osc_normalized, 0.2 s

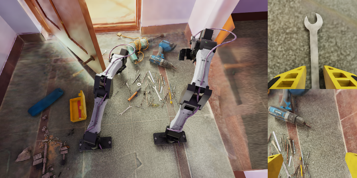R 420 -384 262, 48 -6 -87, -15 -99 -1, 94. L 543 88 13, 34 27 -90, 62 -79 0, 25. Camera -142 -7 964, 47 -3 -88, -8 -100 -1

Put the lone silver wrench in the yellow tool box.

[0.000, 0.000, 0.000, 0.000, 0.000, 0.000, -1.00, -0.007, -0.006, 0.133, -0.001, 0.004, -0.003, 1.00]
